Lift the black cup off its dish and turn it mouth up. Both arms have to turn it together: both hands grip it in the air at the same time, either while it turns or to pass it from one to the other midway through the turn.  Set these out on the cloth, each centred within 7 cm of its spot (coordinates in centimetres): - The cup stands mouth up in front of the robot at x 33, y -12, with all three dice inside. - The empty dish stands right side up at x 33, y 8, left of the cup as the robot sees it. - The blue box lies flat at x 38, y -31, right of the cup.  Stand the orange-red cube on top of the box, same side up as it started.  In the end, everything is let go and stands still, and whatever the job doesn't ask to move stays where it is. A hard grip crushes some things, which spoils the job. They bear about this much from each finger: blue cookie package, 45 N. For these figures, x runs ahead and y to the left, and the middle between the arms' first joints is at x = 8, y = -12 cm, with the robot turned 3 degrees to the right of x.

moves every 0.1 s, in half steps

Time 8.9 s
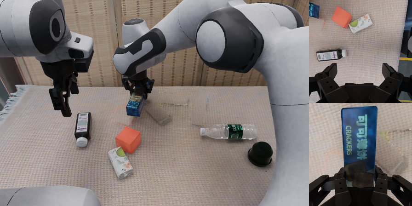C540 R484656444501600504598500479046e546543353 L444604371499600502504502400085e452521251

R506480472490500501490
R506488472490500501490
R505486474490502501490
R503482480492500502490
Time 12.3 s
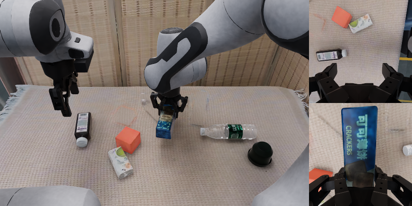C540 R515652409500600498598499479046e561519327 L444604371499600502504502400085e452521251

R554488433
R556486433
R558486431506498500490
R564488423506498502490
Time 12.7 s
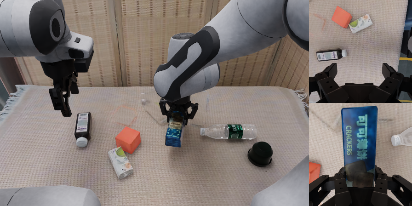C540 R523651399500600497598499479046e564516319 L444604371499600502504502400085e452521251

R554488437506500500490
R558486435506500500490
R560486433506500500490
R568486428506498500490
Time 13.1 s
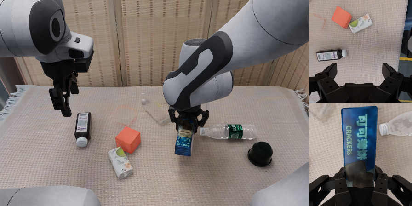C540 R531651390500600497598499479046e566513310 L444604371499600502504502400085e452521251

R557488441506498500490
R559488439506500500490
R562488437508500500490
R568488432506500500490
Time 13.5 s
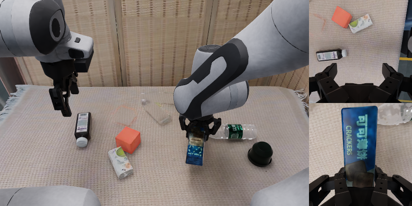C540 R539652381500600497598499479046e568512300 L444604371499600502504502400085e452521251

R555488443506500500490
R553504445508500500490
R551522447508498502490
R553540443506498502490
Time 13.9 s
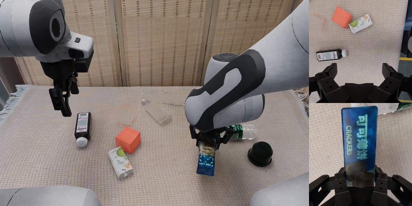C540 R547654373500600498598499479046e570512293 L444604371499600502504502400085e452521251

R542560456
R528566471
R513566489
R506562498
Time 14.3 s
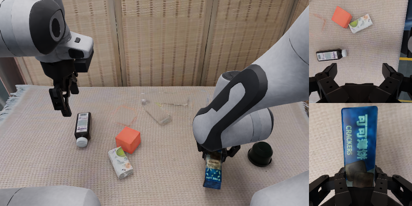C540 R551662368500600500598500479046e570512297 L444604371499600502504502400085e452521251

R502554504
R502546506
R502538508
R499532510
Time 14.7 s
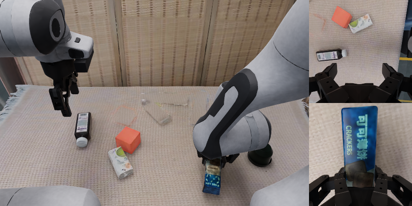C540 R552668367499600499598500478046e569513306 L444604371499600502504502400085e452521251

R499528512
R497526512
R495524512
R495524512
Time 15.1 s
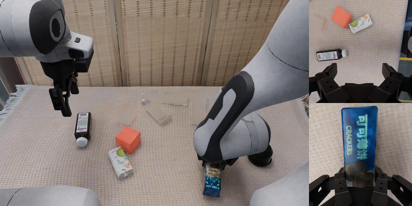C540 R552672367499600499598500480046e568514312 L444604371499600502504502400085e452521251

R495518512
R493512514
R493506514
R493504514
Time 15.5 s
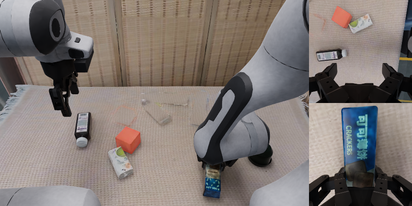C540 R552673367499600499598500480046e568514314 L444604371499600502504502400085e452521251

R493502512
R495502512
R495502510
R498502506
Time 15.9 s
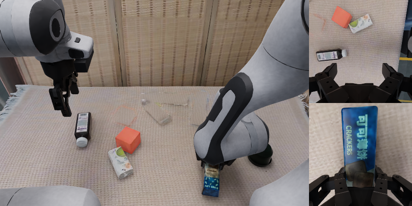C540 R552673368500600500598500480046e568514315 L444604371499600502504502400085e452521251

hold
hold
hold
hold
